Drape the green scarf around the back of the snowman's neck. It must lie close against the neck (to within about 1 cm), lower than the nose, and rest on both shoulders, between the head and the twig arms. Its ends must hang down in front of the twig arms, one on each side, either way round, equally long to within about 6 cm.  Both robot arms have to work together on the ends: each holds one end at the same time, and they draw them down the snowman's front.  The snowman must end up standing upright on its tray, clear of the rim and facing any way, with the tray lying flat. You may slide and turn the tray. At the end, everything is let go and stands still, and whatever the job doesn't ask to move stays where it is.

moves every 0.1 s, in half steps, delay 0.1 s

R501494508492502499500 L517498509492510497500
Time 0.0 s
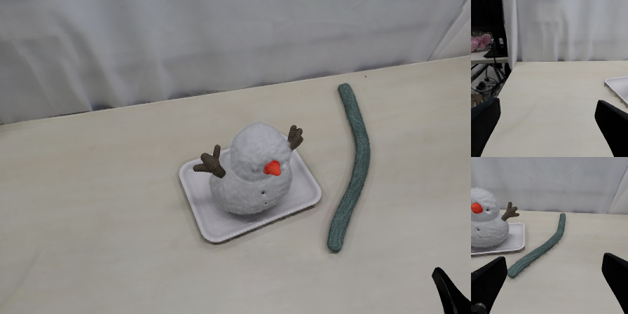C554 R582615291481527595597492522100 L430613265476523594597507523101

R499486518482502497500 L532494517483518493500
R499474540472504497495 L557488534471532489495
R498464559466506496495 L578484544464540486495
R496464584464508496494 L596486555458544485493
R495468603462508496500 L608490559456544486495
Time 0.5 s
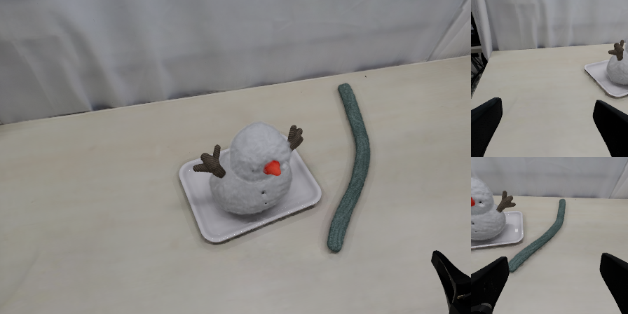C554 R581613297484545588598493521095 L439612270495540592600505503095

R492480629462510498494 L625494566455542490493
R491490647464510498495 L638496570455538492495
R489504658466510498494 L646502571458532497494
R491512663470510497500 L650508570460528499500
R493522663474510498494 L653516564465522502494
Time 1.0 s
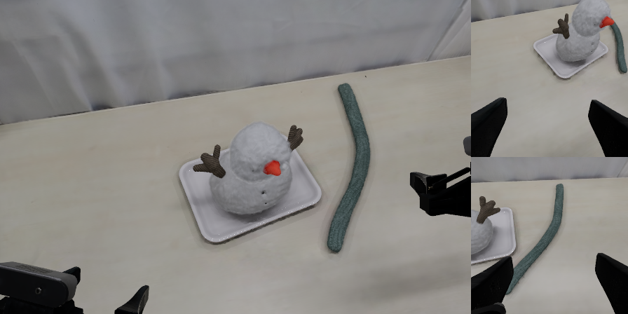C554 R578610326490567573599497517085 L467611285523566571596495473085

R495526661478508496500 L654520561471520503500
R495532659484508497495 L655530555475514504494
R496538657488508498500 L655530555481514507500
R498544656492508499494 L656536551485510508494
R500548656494508499500 L654542548488508508500
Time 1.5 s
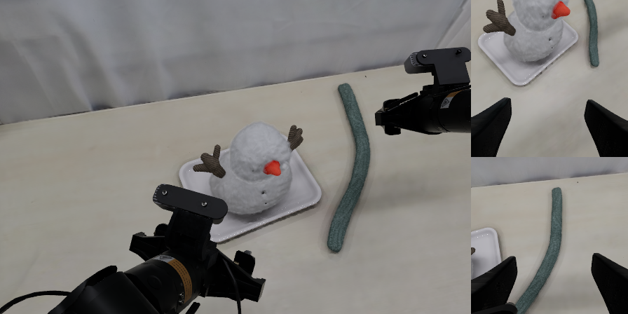C554 R575617360493577564599498512077 L500617298529580553592493461076

R501554652498506500495 L650550546493506507495
R499560650500506500500 L649556545495506505500
R500570644504506501495 L641568544497504506494
R501578638506506501500 L635576543497502506495
R504586622508506501495 L615586540499498506495
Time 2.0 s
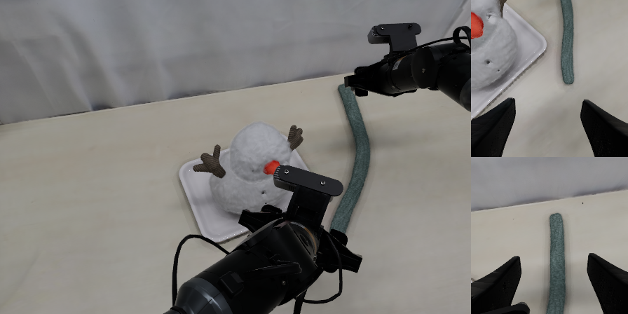C554 R573631393495577564600500508068 L531630308528583548590495456068

R504590608508504499500 L597592537499498506500
R507578578508504499500 L566582529499496506500
R509564556506502499500 L545568524499496506500
R511532532 L522538512
R511506518 L511512504
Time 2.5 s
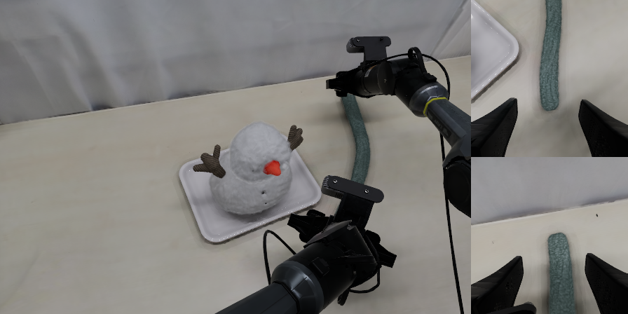C554 R571651410495575566600501507065 L548648315524585547590498457065

R511490510 L506498501
R509488508 L506494501
R509490506 L504496499
R510496502 L502498498
R508498499
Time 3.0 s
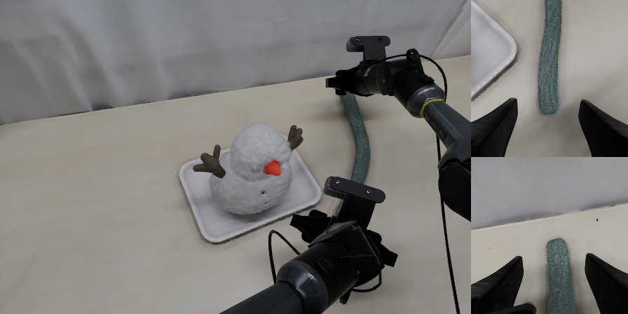C554 R572650412495573568600501506065 L548649315523585547591499458065

R506500501
hold
hold
hold
hold
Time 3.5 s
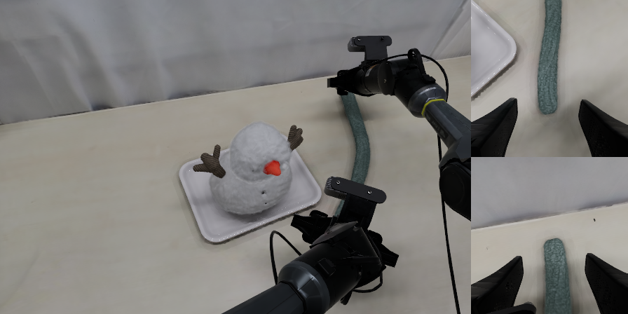C554 R573650412496573568600501506065 L548649315523585547591499458065

R500524514504498499500 L505528509493496503500
R501550531506494499500 L511556518489490506500
R502562535506494499500 L509570518487490506500
R501562531504494501500 L504570513485490506500
R499544520 L503552509489494504500
R494528511 L501536508494496501500
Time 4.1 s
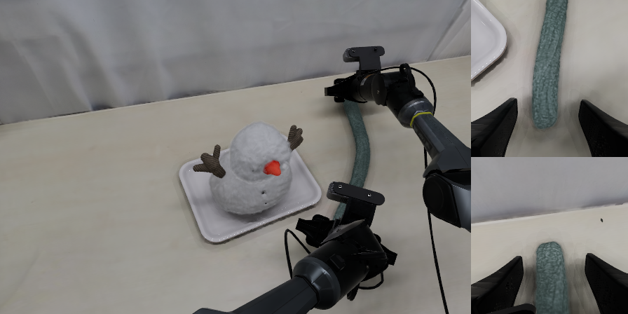C554 R574661417495572570600498509065 L551660318517588543593500462065

R495514505 L497522506
R493506503 L497512504
R494502501502498502460 L499504504498498498460
R496502499502498502460 L499502504498500498460
R496502499502498502460 L499502504498500498460
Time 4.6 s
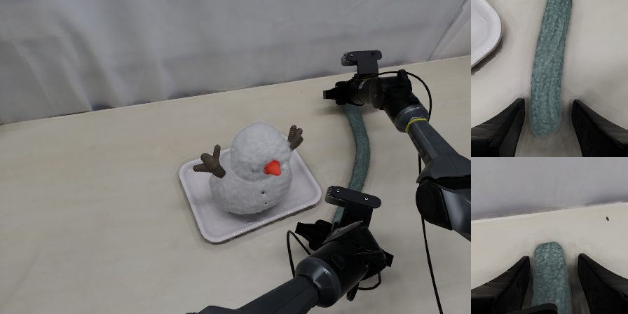C554 R574664419494571570600498510040 L551664318516590542593501463040

R496502497500500502470 L499500504498500498470
R496502497500500502481 L499500504498498498482
R496502497500500502481 L501500504500500498482
R498502498500500502481 L501500504500500498482
hold
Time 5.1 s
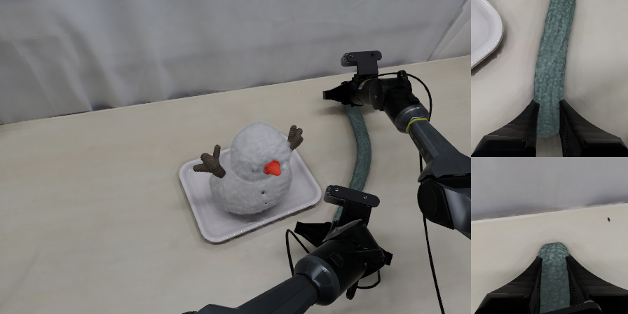C554 R574664419494570571599499510021 L551664318516590541593500464019

hold
hold
hold
hold
hold
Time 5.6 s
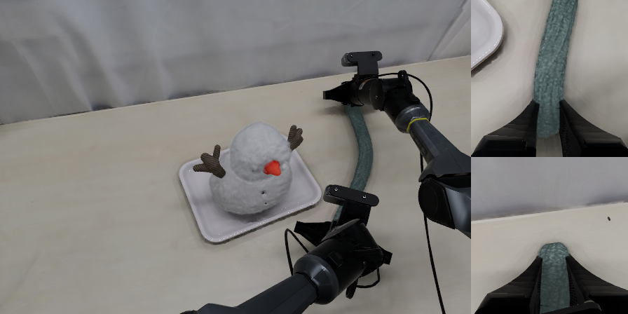C554 R573664418493570571600499510021 L551664319516590541593500464019

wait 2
R494484501502500502490 L499474504499494494490
R489466504505500507490 L501448508496488485490
R483436507512502512490 L501406518494478473490
R476406512518502515490 L500370524494470464490
R471378517525502518490 L493348527491466458490
R470362519531502521490 L488342524489464456490
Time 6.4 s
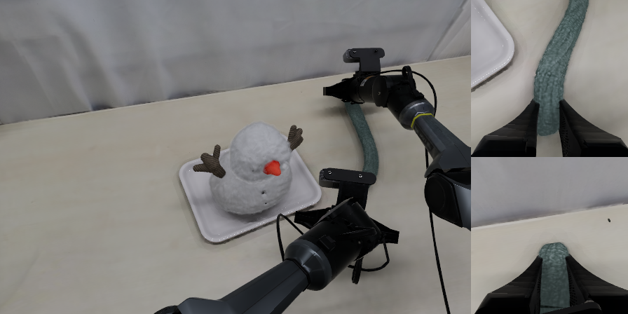C554 R572658418491569572600505509020 L552651322525587542595485474018

R473360518535504520490 L476344520487464455490
R473362518537504518490 L468348519485466455490
R475364516541506519490 L454352519483468457490
R475362516545506520490 L444356519481468456490
R474364512547508520490 L427364522481468456490
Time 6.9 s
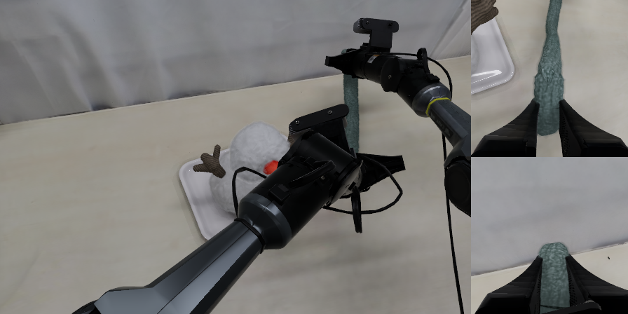C554 R568636421485552584598516507020 L547620329542580544589454500018

R471366505548508518490 L416372526481466458490
R461372493546510518490 L401392534480464460490
R450376485546510518490 L390412540480464462490
R440384472544510516490 L380432549480462462490
R433390462542510515490 L376450552480462462490
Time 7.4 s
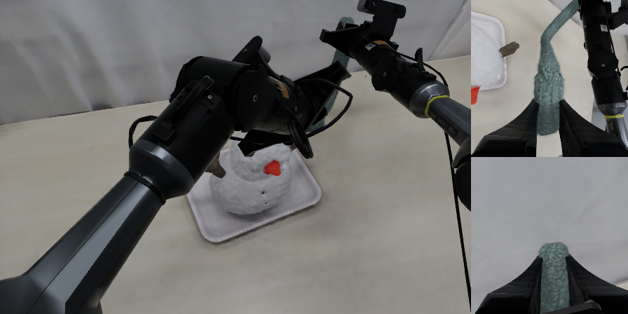C554 R560616420487525596596526507020 L527595338552570548568431527018

R427400449538510517490 L371470553482462464490
R423404438536510516490 L371480555482462464490
R420414424532510517490 L373492558486460465490
R415420413529510519490 L374500560488458465490
R415434404525510520490 L390512552493462468490
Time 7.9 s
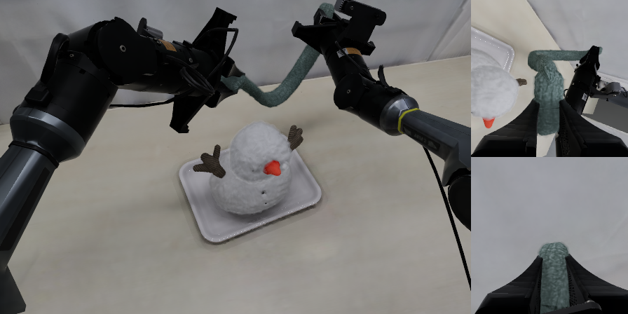C554 R544602409491504600594534507020 L499591352553563556538423551018

R418448399521510522490 L405520547494468473490
R435466414513508520490 L442524533499478482490
R453480429509508518490 L474526522502488488490
R476482460506506513490 L497522508501496494490
R497480483507504507490 L504514501
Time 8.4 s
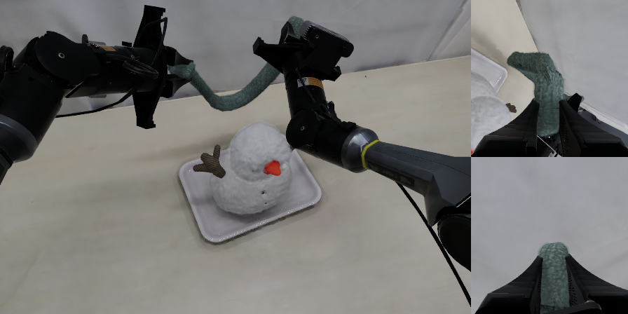C554 R528598391496496600590544506020 L483595361550557565516420557018

R503476494507504505490 L504508499
R502474498508502503490 L505506497
R502474498506502503490 L503506496
R500474498506500503490 L503506496
R500476498506500503490 L502506498
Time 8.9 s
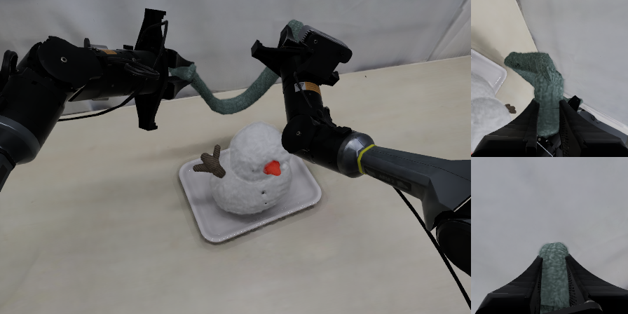C554 R528598390498495600589545504020 L483596361550556566515420557018

R500482500 L502504498
R498488500
R496494499
R498496500
hold
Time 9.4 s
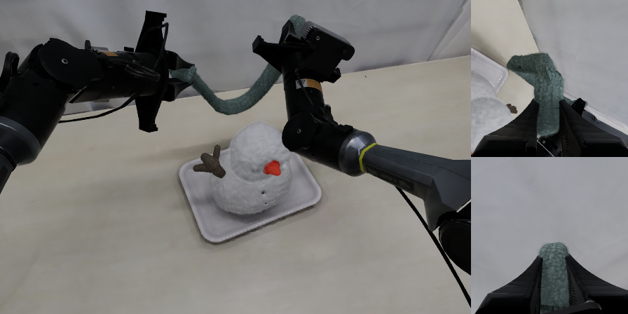C554 R528595390498493600589546504020 L483596361551556565515420558018

hold
hold
hold
R488514488497502508490 L518514499505502507490
R478528474493502515490 L535530498510506512490
R485550447489510529490 L553550476514512523490
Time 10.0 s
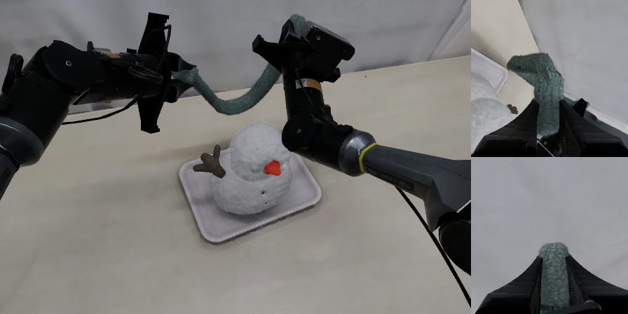C554 R527595389499493600588547505020 L485598361550556566516419557018

R492574426482514537490 L562558458517516529490
R521578414479522543490 L557550437517520531490
R543572414480528545490 L547536425515520531490
R557562416482530548490 L533526422514518527490
R561558417484530548490 L527522421512516524490
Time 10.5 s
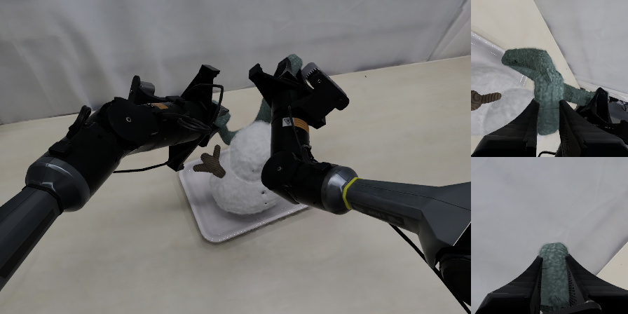C554 R527605373510504599572569490020 L497611349547561564539421547018

R556562420483528550490 L521526426510516524490
R553568424485526552490 L518530428508516524490
R545574428484524556490 L513538435508514524490
R542580434484524558490 L510544439510514526490
R535582439484524560490 L509546449512512524490
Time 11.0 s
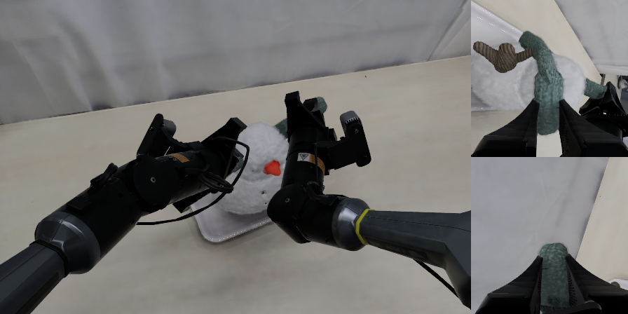C554 R537615358525519595539588473020 L502619333544566561556426539018

R530586442483524562490 L508546455512512524490
R521588447483520564490 L509544461512510522490
R515590448481518564490 L510544463512510522490
R509588449479518565490 L512542466515510521490
R505586448479518565490 L514544468515510521490
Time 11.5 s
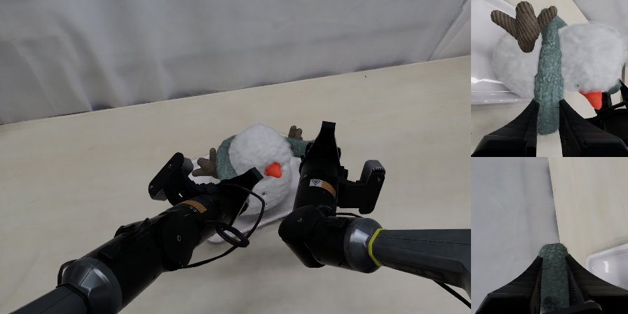C554 R542628348527537589492593464020 L504630323538568562569434530018

R500586451477518565490 L515546472515510521490
R498584453477518563490 L514550476515510521490
R495582457473518562490 L511550482515508521490
R493580460473518562490 L510550488517508519490
R492576466469520562490 L507548495519506519490
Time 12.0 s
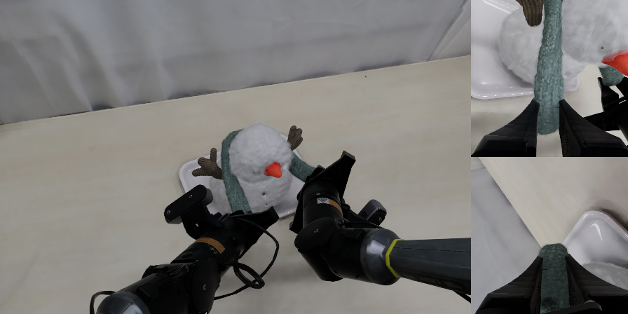C554 R541641339516557581449574457020 L507640317533567567580442518018

R491576470467522561490 L504548499521506520490
R488570476466522559490 L502546502523506520490
R485570479464524559490 L501546508525506520490
R482564485464524559490 L496546513525504520490
R480562488462524558490 L493544517527504521490
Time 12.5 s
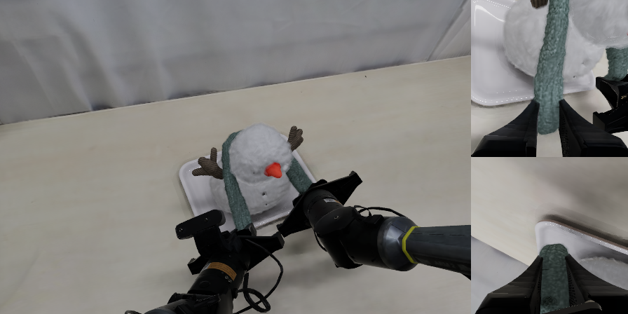C554 R538652337499574567418537457020 L507650317526560575587452508018

R481556493465522551490 L491536517523504518490
R481548495468518543490 L491530517522504516490
R487538494479512527490 L494518511513504508490
R493530491485506516490 L499508506507502505490
R498526489488504508490
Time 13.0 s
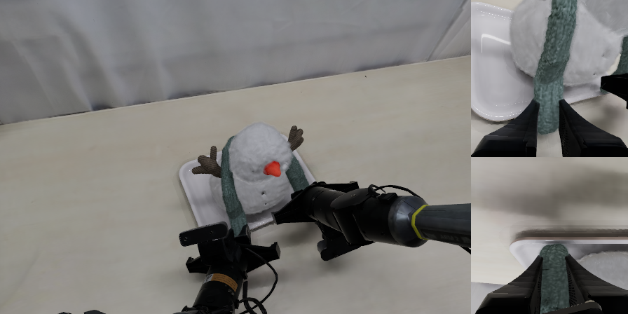C554 R535657337484581557406506465020 L505656320521552583592461501018

R500522490491500503490
R500522488492500501490
R500522488492500501490
R500520490494500501490
R501514492
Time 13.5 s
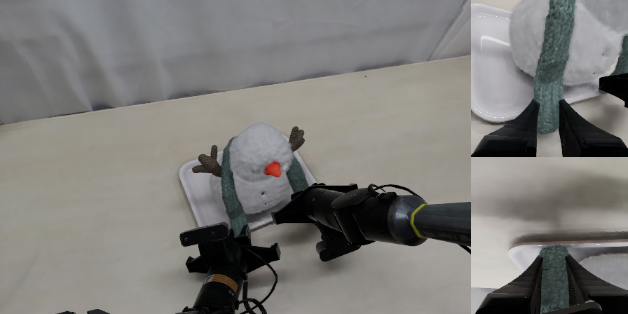C554 R535658337483582555406504466020 L505657320521552583592462501018

R501510494
R501508494
R501508494
R501508496
R501506496
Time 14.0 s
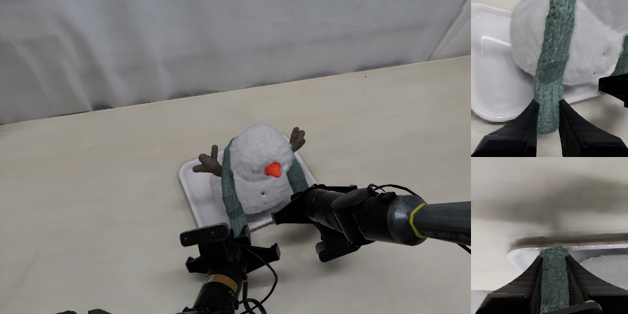C554 R534659337483582555406503466020 L504657320521552583592462501018

R501506496
R501506496
R501506496
R501506496
R501504496
R501504496
R501504496
R501504496
R501504496
R501504496
R500504498
hold
R502504498
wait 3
R503502492 L503500494
R504502487 L504500489
R504500489 L504500490
R505500493 L497500493
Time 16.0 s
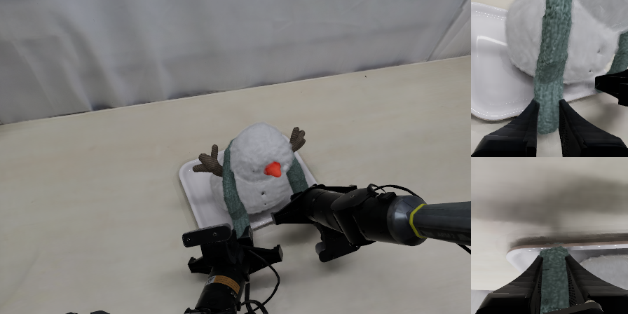C554 R534659337483582555406503466020 L506656319522551583592462499018

R505500493 L493502495
R505500493 L492502497
R505500493 L492502497
R505500493 L492502497
R505500493 L492502497
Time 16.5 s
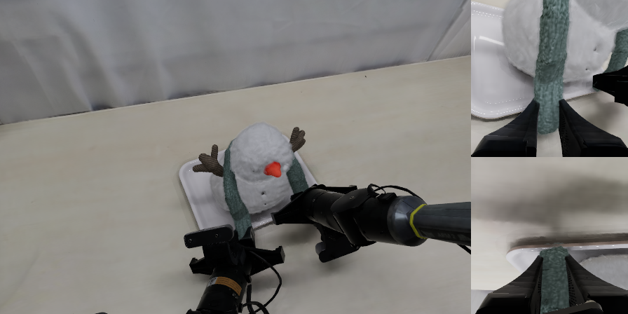C554 R534659337482582555406502466020 L506656319522551583592461499018

R505500493 L494502497
R505500493 L496500497
R505500493
R505500493
R505500493
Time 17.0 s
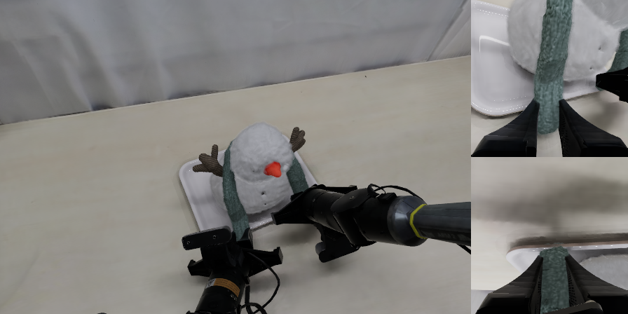C554 R534659337482582555406502466020 L505657318521552583592462500018

R505498493
R509500481 L506498489
R514500468 L510500477
R513498472 L508500479
R511498482 L504500489
R508498489
R508500491
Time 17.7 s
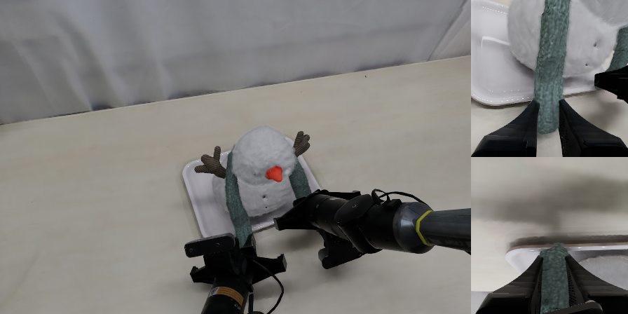C554 R535659334482582555406501467020 L507657315522552583592462500018

R507500493
R507498493
R507498493
R507498493
R507498493
R507500493
R507498493
R507498493
R507498493
R507498493500500498529 L500500500500500500530
R507498493500500498529 L500500500500500500530
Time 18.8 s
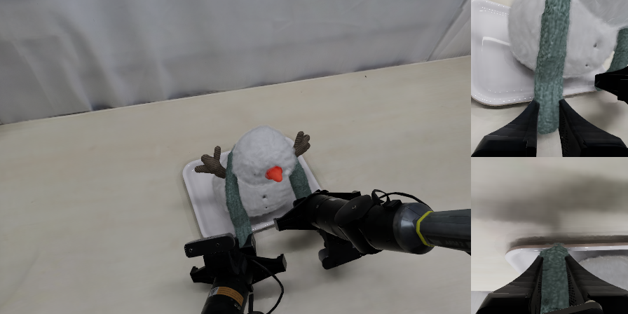C554 R536659334482582555406502467023 L507657315521551583592462500022

R505496495500500500521 L500500500500500500522
R491478515506500503500
R488474520508500503500
R491476519508502503500
R491478517508502503500
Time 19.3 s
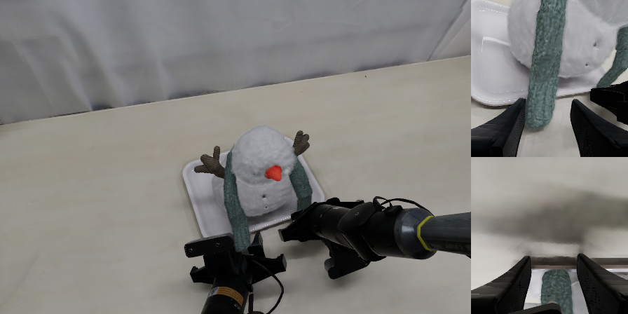C554 R538662330484585551406503466047 L507657316521551583592462500046

R498474498506500503500 L501494484500502500500
R505468483506498503500 L501490468502504498500
R528454468508500499500 L493470446505504497500
R549444460511504496500 L483454432509502495500
R578428483520510491500 L460430438515496496500
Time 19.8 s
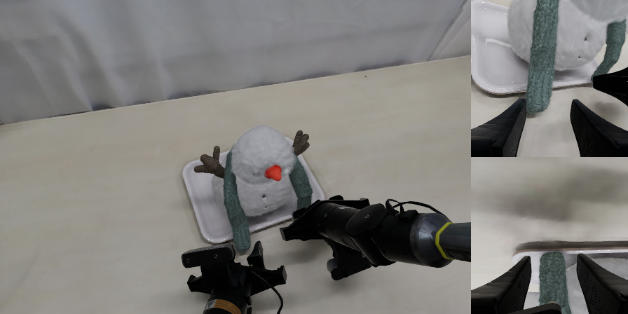C554 R538655328481582554406502465047 L506653309523550583592462497046

R600418507528518489500 L439414451521492495500
R596428518527520486500 L434420469521490495500
R589438523524520488500 L441432478521490497500
R558466514514512490500 L466460488512494500500
R535486506505508493500 L485482495506498501500
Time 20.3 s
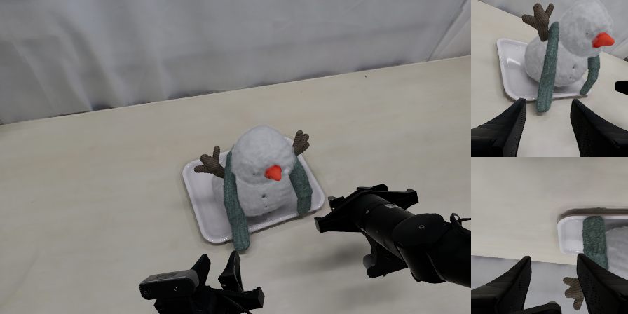C554 R553640329491572569404511475047 L495638300521538590591459496046

R518498499501502494500 L496496499
R514502498
R514502500
R514502500
R510502500
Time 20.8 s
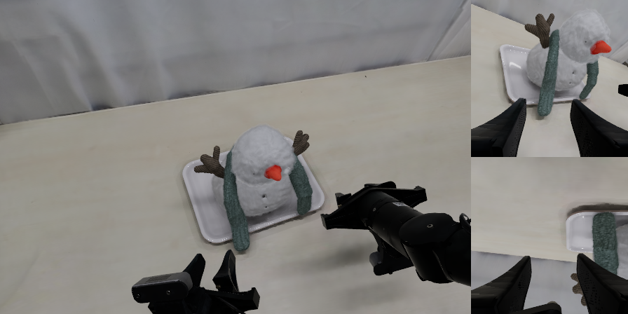C554 R555639329493572569404513477047 L494636300520536591591459497046

R506500499
hold
hold
hold
hold
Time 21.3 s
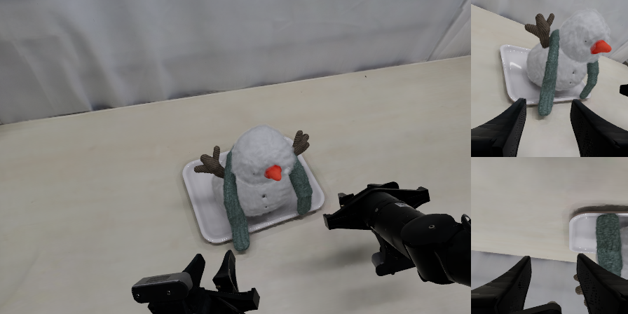C554 R556639329494571570404514477047 L494636300520536591591459496046

hold
hold
hold
hold
hold
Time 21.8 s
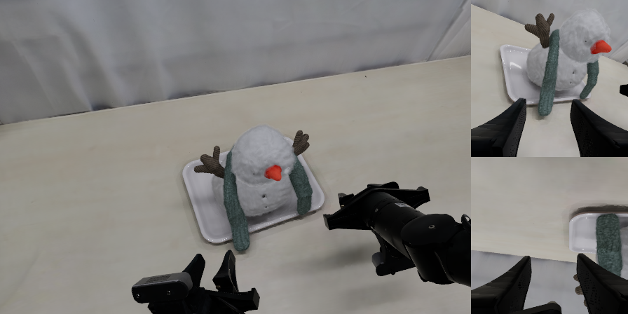C554 R556639329494571570404514477047 L494636300520536591591459496046

hold
hold
hold
hold
hold
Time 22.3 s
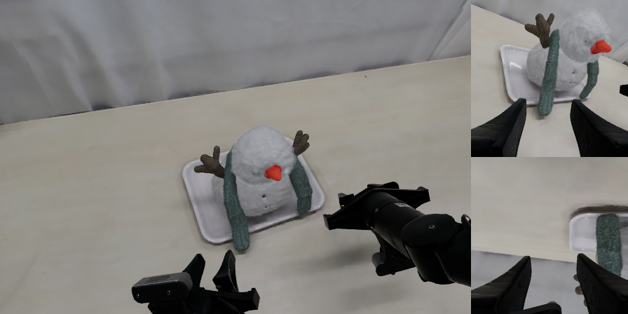C554 R556639329494571570404514477047 L494636300520536591591459496046

done
